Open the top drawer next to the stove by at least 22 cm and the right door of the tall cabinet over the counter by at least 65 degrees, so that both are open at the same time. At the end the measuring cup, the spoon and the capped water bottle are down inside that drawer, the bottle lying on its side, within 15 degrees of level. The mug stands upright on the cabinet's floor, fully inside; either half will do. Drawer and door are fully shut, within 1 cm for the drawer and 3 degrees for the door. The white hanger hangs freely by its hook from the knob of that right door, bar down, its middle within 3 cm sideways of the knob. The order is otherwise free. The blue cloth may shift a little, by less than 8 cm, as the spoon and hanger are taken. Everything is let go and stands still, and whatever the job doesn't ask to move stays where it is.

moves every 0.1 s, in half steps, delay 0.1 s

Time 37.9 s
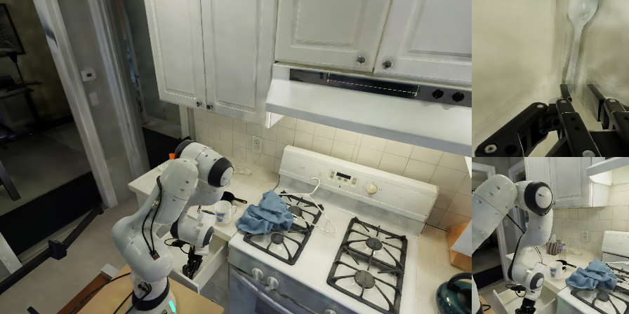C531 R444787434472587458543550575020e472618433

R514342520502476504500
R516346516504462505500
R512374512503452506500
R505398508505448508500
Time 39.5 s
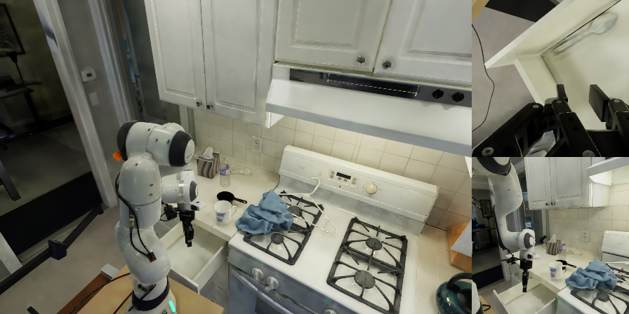C531 R446745453505592460458538583027e443589410

R505432519503444506505
R506434522503444506505
R510434527503444506500
R509436531503444506500
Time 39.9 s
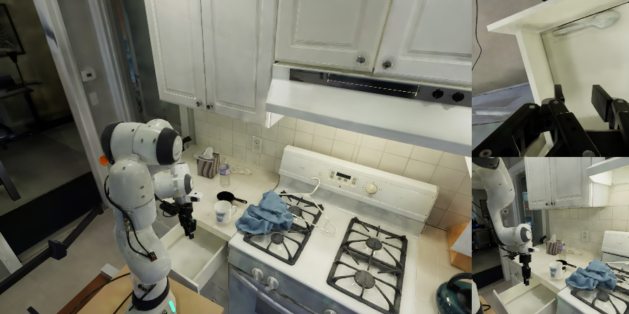C531 R447739459513593466436534569032e436586405

R513438540503444506500
R515440549503444506500
R519442562503444506500
R524446570503442506500
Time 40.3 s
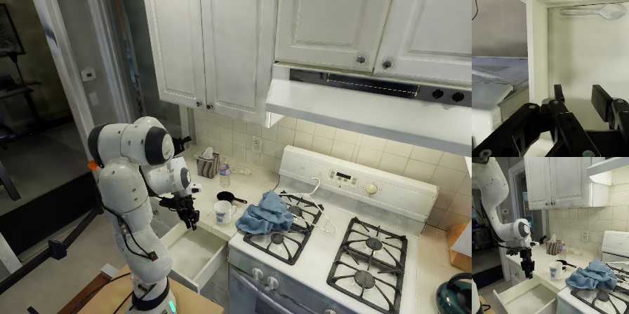C531 R450732466519595474419530550032e431584401

R530450578503444506500
R536456584503446506500
R533466570501456505500
R533474573501460505500
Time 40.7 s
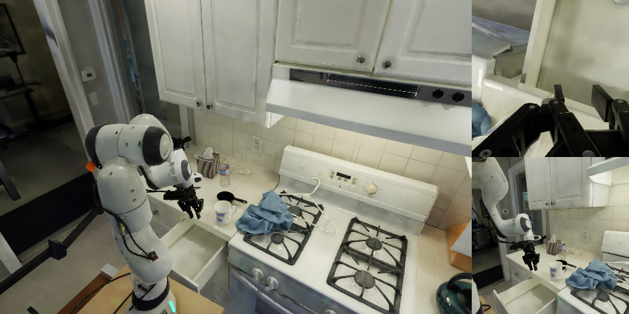C531 R453725478523596482408528528032e430584400

R535482579500462507500
R539486588501462510500
R542488594501462510500
R544492598501464510500
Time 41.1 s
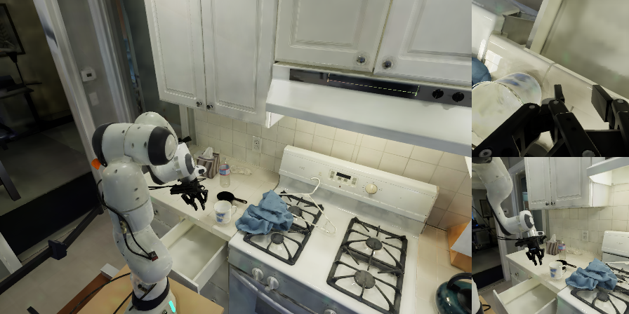C531 R458722489525596489404527512032e434585403

R546492599501464510500
R536496577499472509500
R536496577499474509500
R538494581500472507500
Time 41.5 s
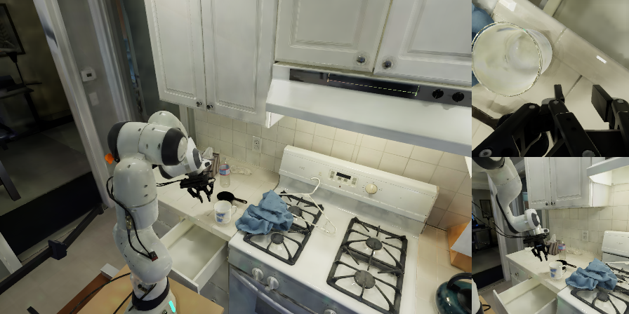C531 R463720501524597494403524498032e440588409

R542492590500468507500
R536494573499474506500
R537500571499474506500
R536504565499472506500
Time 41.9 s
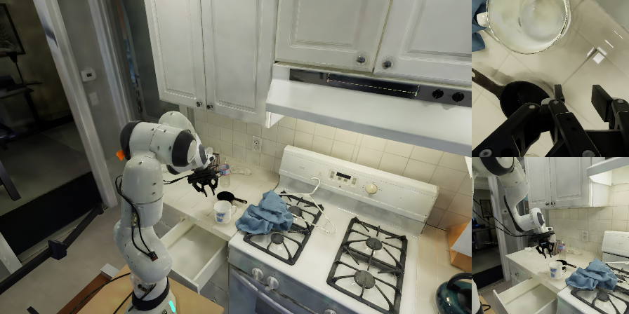C531 R468719512524597499404523487032e446591413

R535504563499472506500
R532506556499474506500
R527504549500478504500
R523512537500482504500
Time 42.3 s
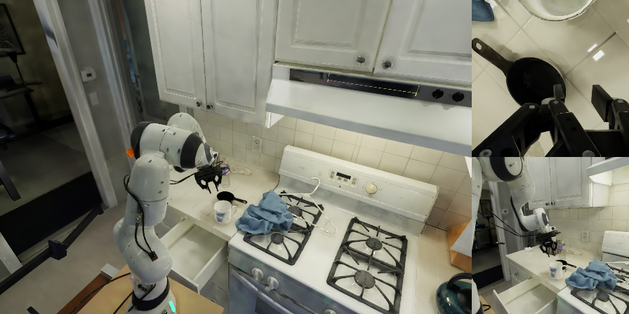C531 R472720520522597502405522477032e451594418

R518516525500484504500
R515518518500484504500
R512518514500486504500
R512516514500486504500
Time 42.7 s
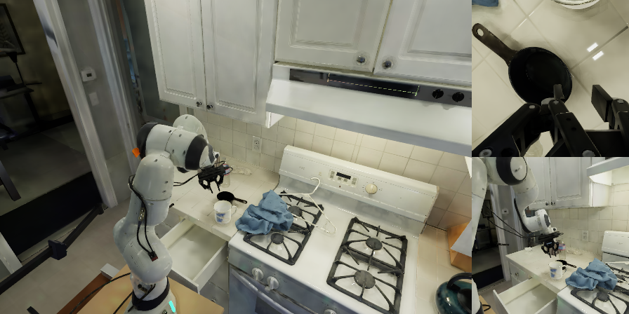C531 R473722523521598503407521471032e454596420

R513514513501486503500
R513512513501488503500
R513508510501490503500
R511504509501492503500
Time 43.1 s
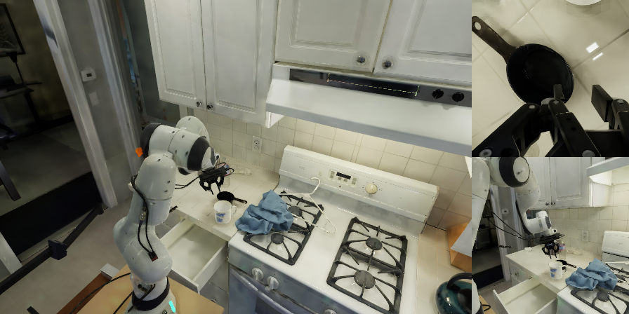C531 R474725524521598504408521468032e455597421

R511498509499494502500
R509496508499494502500
R510496506499494502500
R510496506499494502500
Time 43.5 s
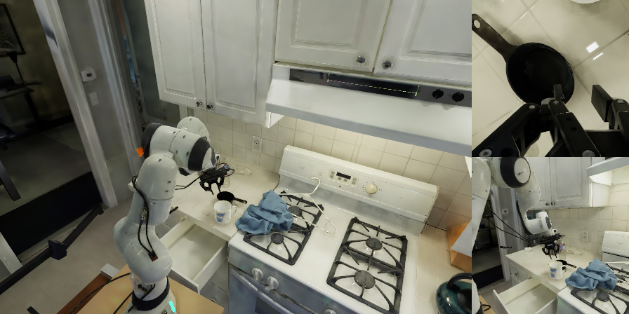C531 R474726524521598505408521467032e456598422

R509496505499494502500
R509496505499494502500
R509496505499494502500
R509496505499494502500
R509496505499494502500
R510498503
R506500501
hold
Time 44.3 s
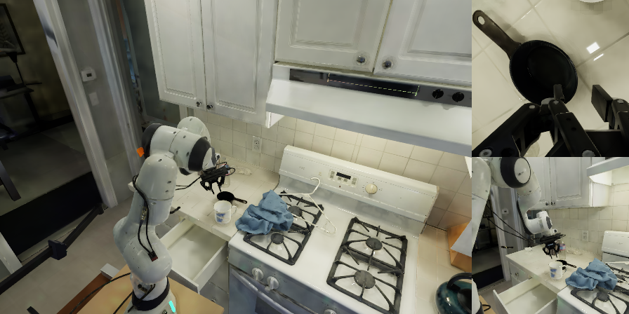C531 R475725525521598505409521465032e456598422

hold
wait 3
R502522501
R503544502
R505566503499498502500
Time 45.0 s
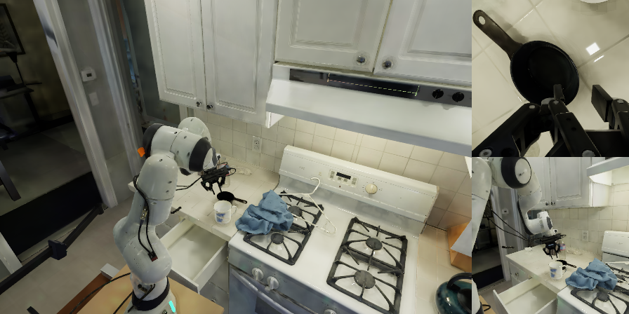C531 R475726525520598505409520464032e457599422

R509578505
R508578510
R505572512503498499500
R501548514
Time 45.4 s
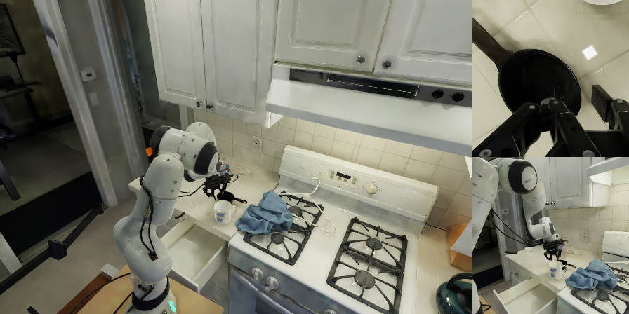C531 R477737524518598504409518462032e461603426

R499526513
R498508511503504495500
R499498509503504495500
R498496508503504495468
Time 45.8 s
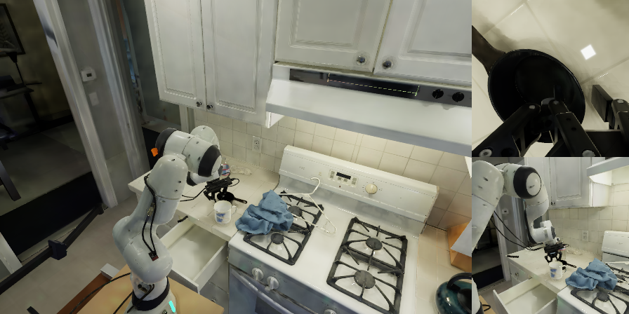C531 R477742525517598504410517461032e463606428

R499498506503504495468
R498500503503504495470
R498500503503506495479
R499500502503506495487
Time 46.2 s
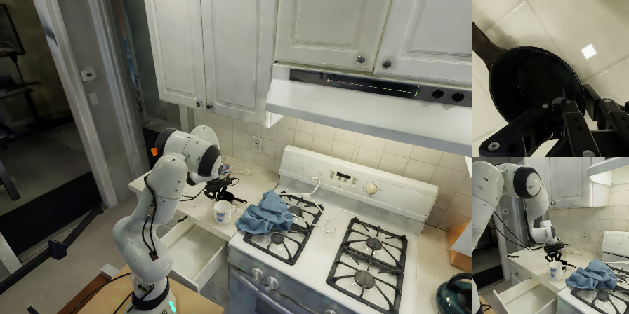C531 R477741525517598505410518461010e463606428

R499500502503504495494
R499500502503504495494
R499500502503504495494
R499500502503504495494
R499500502502504497494
R497500501502504497494
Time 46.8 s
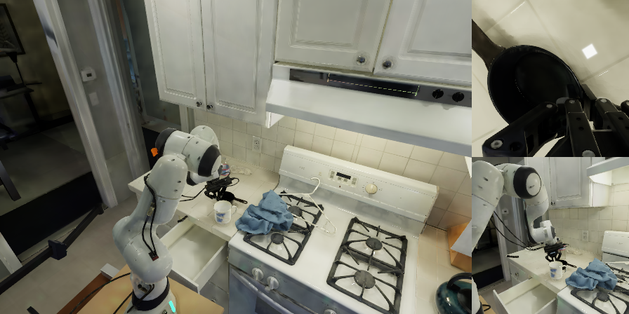C531 R477741526518598505410518461006e463606428

hold
R496474500
R494450499
R479418497
R462392489
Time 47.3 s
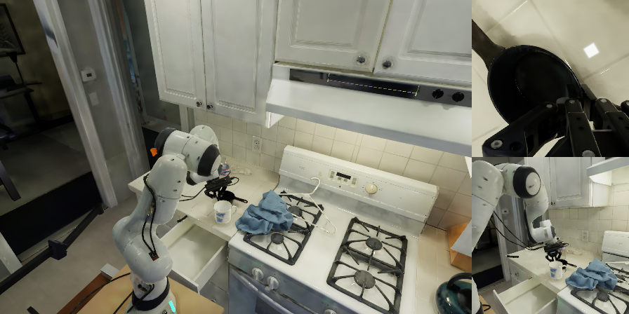C531 R477739527518598506410519461006e462605428

R458390477
R459402467
R474434461495500497500
R486464461494500499500
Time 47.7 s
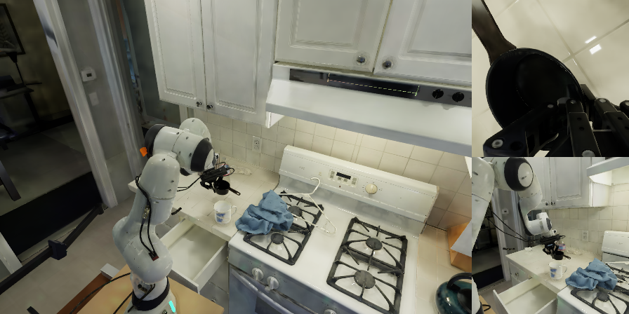C531 R471726529519598508409521463005e457600424

R494484464493502500500
R495492469495502501496
R495492474
R495490476
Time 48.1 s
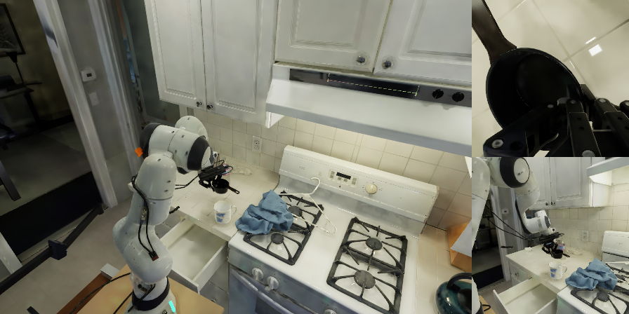C531 R471724527520598507410521463005e454598422

R495490476
R494490478
R494490478
R494490478
R494490478
R494490478
R495488481
R496488484
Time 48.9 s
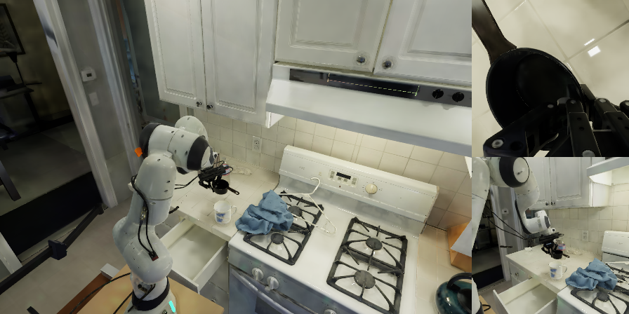C531 R471724526520598506409520463005e454597421

R497492489
R500496493
R500498496
hold
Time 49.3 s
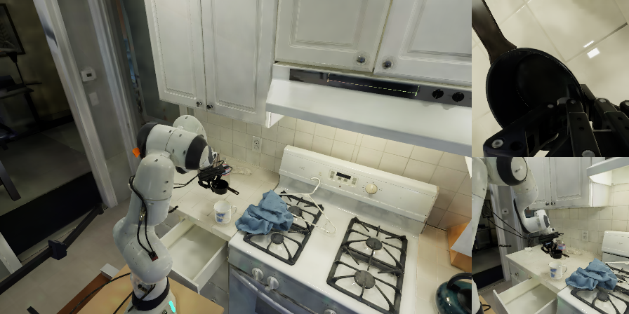C531 R470723525520598506409520463005e453596420

hold
hold
hold
R476480493
R453462489
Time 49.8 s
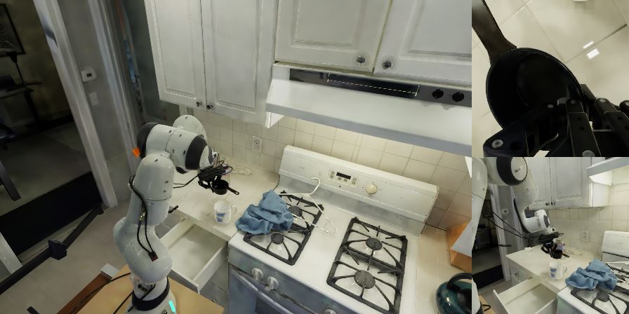C531 R470723524519598505409520463005e453596420

R421438476
R401420467
R402426454
R413440446
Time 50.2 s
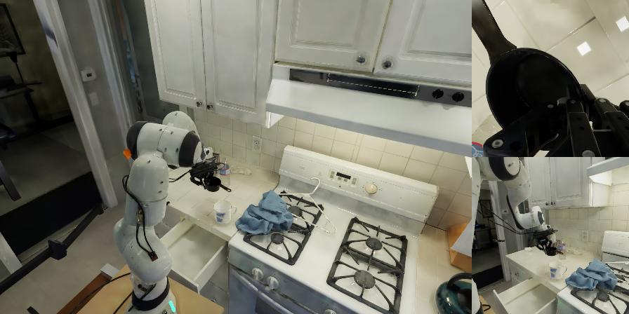C531 R458715522517598505409518463005e447592416

R422456442
R449472456
R455490455500498496496
R453504449
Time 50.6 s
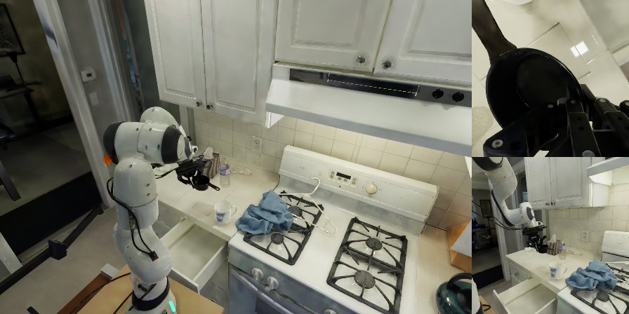C531 R446709515519598504409519462005e437587408

R446516442
R457510458
R463520460505500499496
R469532458507500500496
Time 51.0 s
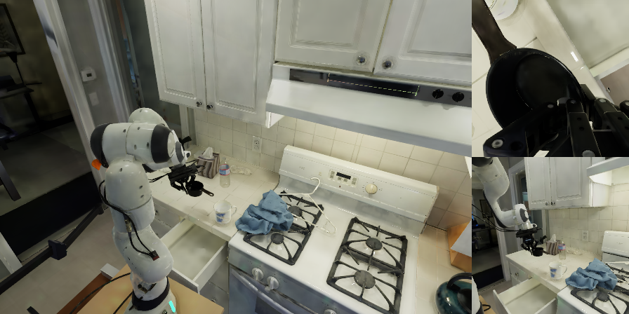C531 R439712506519598501410518461005e431585404

R466546452507500500496
R472536465509502501496
R474540466510504499496
R476544465510504499496
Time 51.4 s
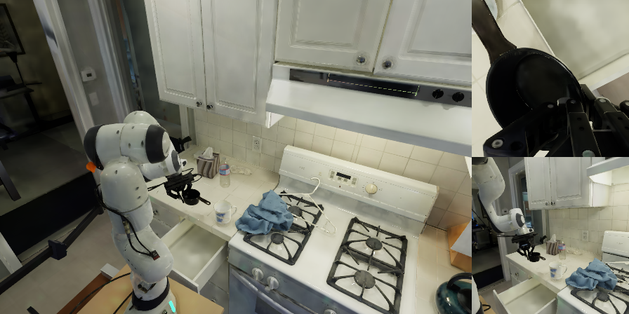C531 R435719497519598501410517459005e429584402

R477554461508502498496
R481542473509502496496
R480548474509500496496
R476554474510500499496
